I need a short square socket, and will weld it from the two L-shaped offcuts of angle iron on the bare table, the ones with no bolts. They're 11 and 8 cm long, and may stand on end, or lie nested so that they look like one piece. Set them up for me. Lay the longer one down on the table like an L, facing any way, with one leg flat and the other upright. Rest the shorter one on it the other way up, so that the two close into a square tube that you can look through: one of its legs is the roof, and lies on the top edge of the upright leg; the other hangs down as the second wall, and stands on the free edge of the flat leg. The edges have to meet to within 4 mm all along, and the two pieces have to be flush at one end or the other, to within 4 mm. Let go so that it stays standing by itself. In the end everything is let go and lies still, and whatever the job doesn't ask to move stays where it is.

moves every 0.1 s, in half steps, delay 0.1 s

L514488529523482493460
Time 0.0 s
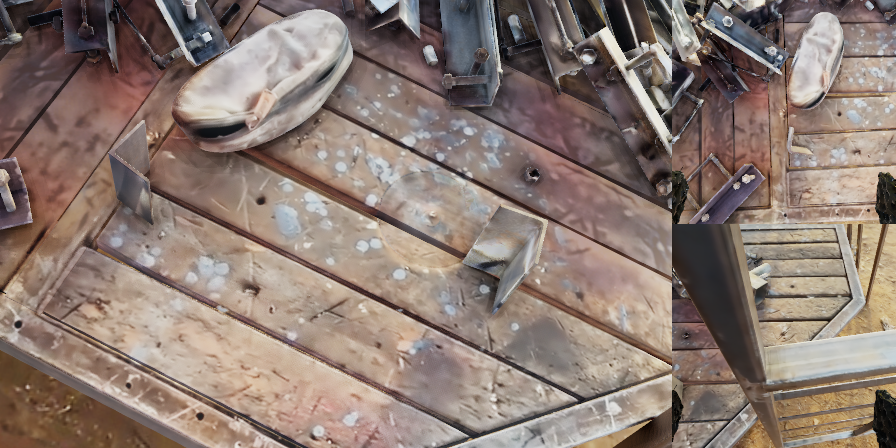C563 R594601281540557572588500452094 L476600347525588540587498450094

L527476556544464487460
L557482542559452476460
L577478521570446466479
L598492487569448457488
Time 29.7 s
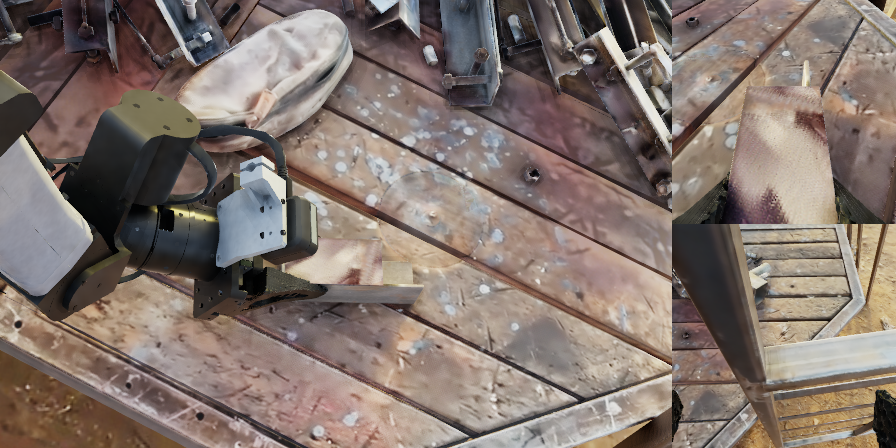C563 R594601281540557572587500452094 L521669322590544502502502400041

L501504504
L501504504
L501504502498500501490
hold
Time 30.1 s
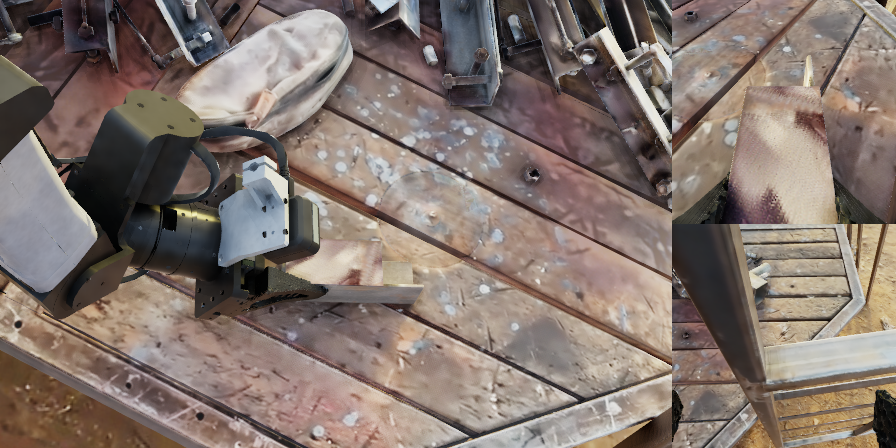C563 R594601281540557572587500452094 L521670323590544502502501400041

hold
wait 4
L499502498498502501530
L499502498498502501530
L501502497500502500527
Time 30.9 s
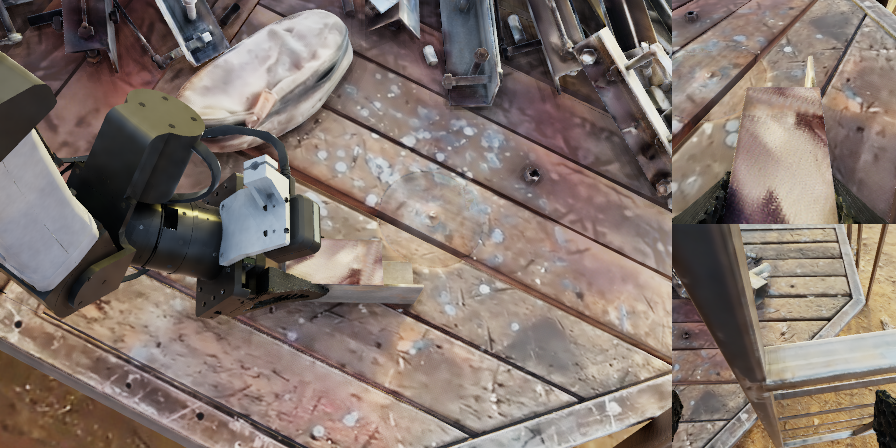C563 R594601281540557572587500452094 L522670323590544502502501400055

L497506493
L496506491
L495506493
L497506493
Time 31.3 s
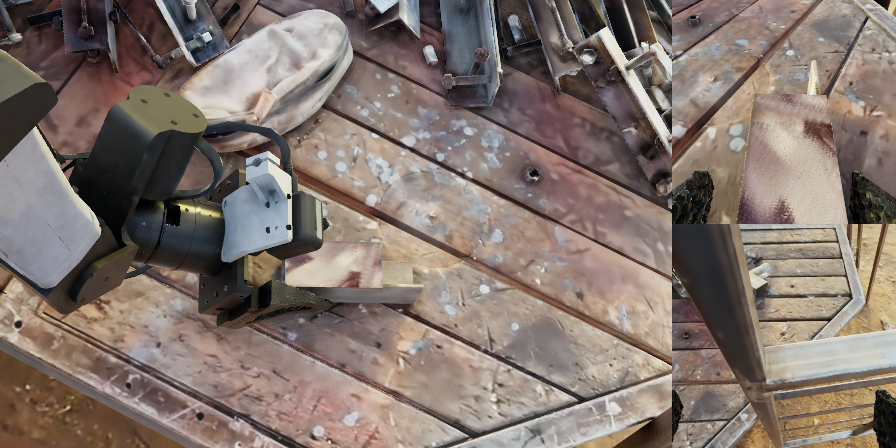C563 R594601281540557572587500452094 L522670323590544502502501400069

L490502491495500504525
L485500489493500505525
L474486484491502506513
L468470485493502505500
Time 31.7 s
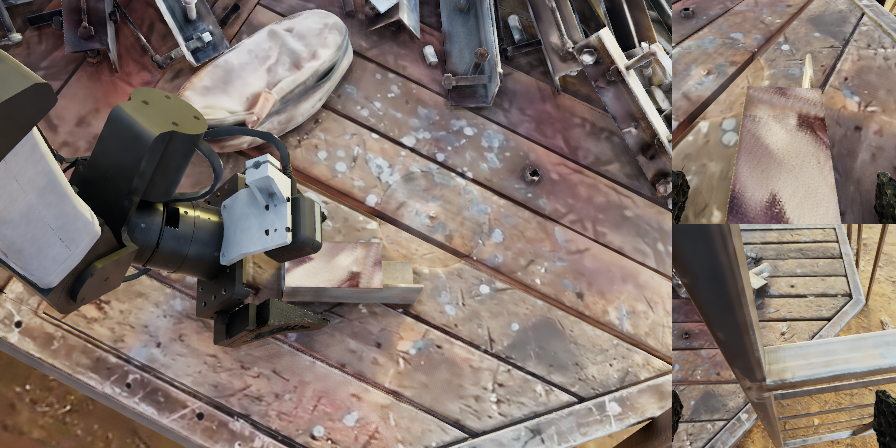C563 R594601281540557572587500452094 L521671322589545500501498400093

L454452482491502506500
L443450471488504507500
L443440486495502504500
L449430503504500499500
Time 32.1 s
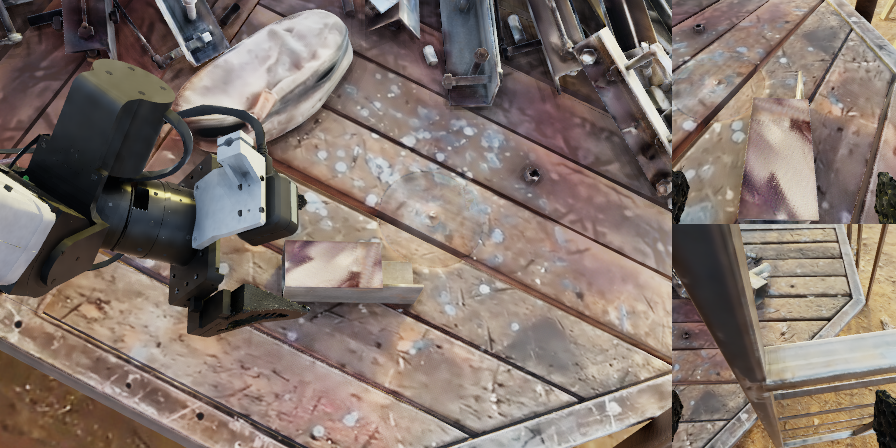C563 R594601281540557572587500452094 L515661322589545501502498400093

L468450506
L484472498
L493494488496504501500
L495496493
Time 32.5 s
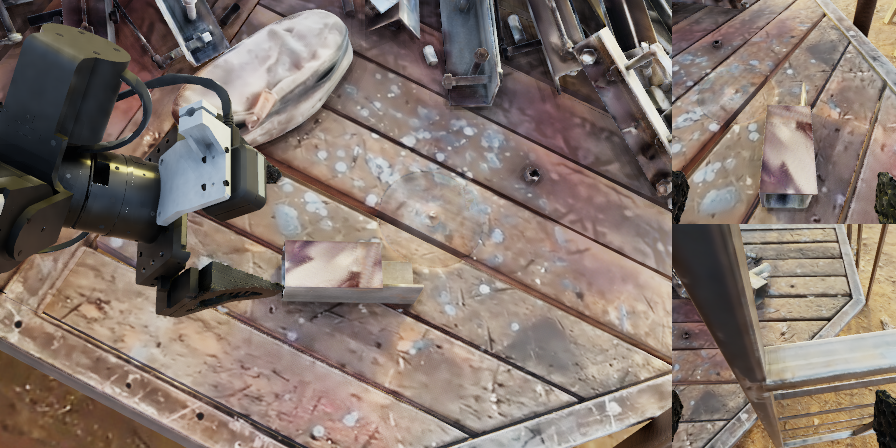C563 R594601281540557572587500452094 L511655323590544502503500400093

L497490499
L498490501
L499488503
L500488504
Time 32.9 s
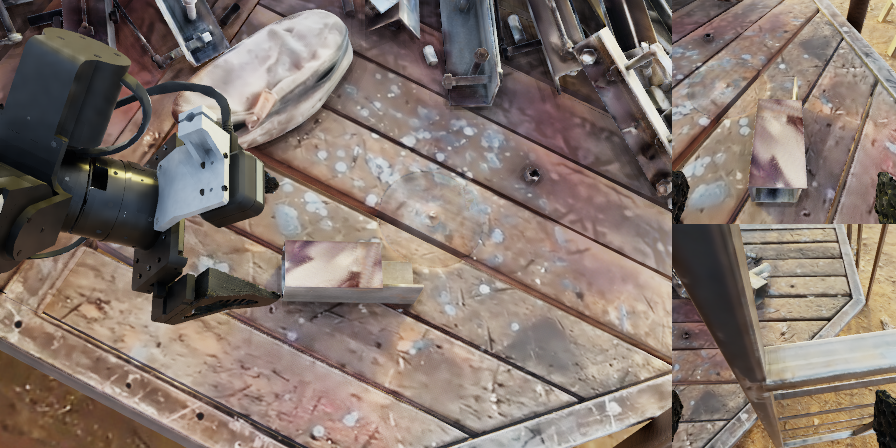C563 R594601281540557572587500452094 L510655322590545501502498400093

L500490504
L500496504
hold
hold
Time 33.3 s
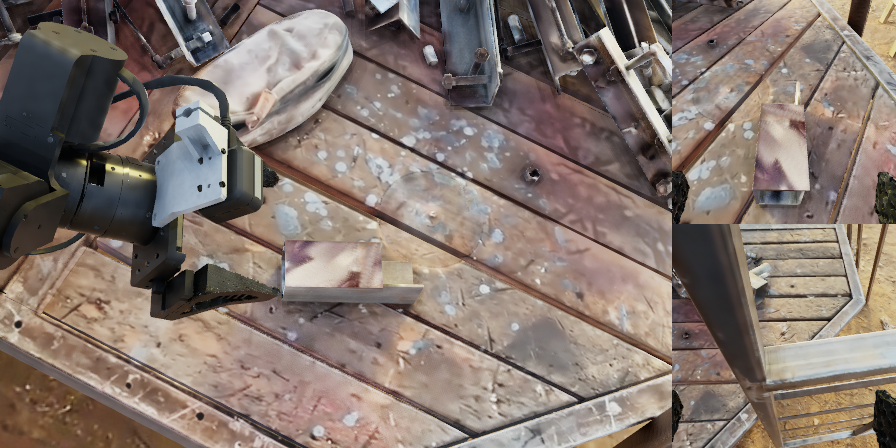C563 R594601281540557572587500452094 L510654322590544501502500400093

hold
hold
hold
hold
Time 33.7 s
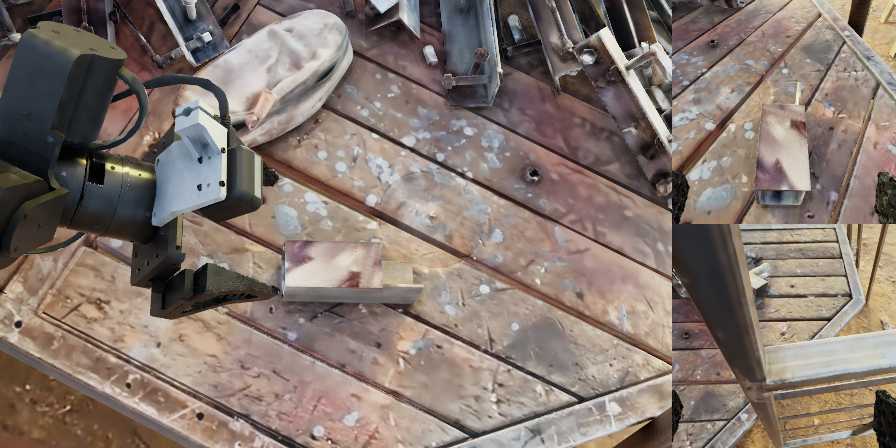C563 R594601281540557572587500452094 L510654322590544501502500400093

hold
hold
hold
hold
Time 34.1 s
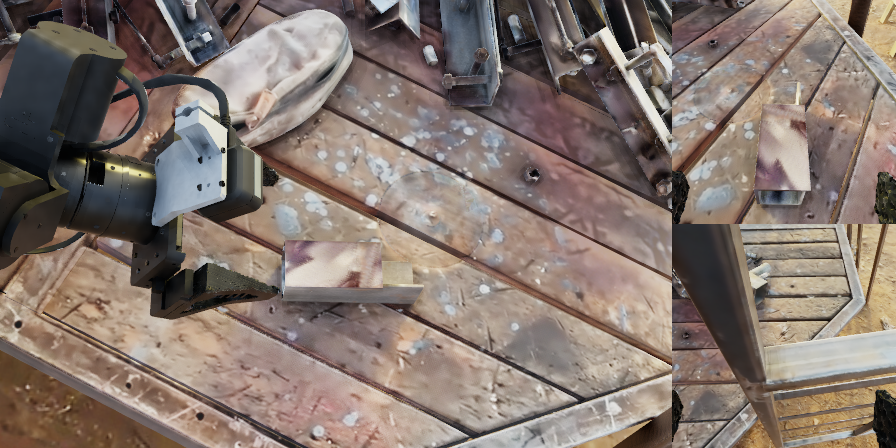C563 R594601281540557572587500452094 L510654322590544501502500400093

hold
hold
hold
hold
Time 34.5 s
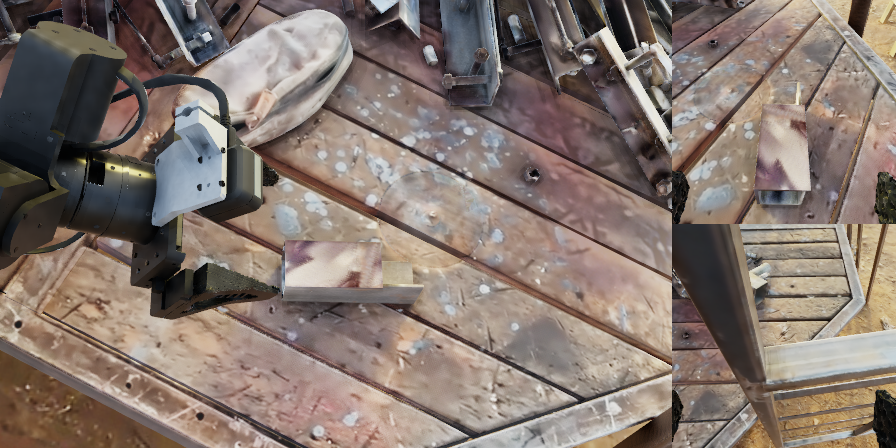C563 R594601281540557572587500452094 L510654322590544501502500400093

done
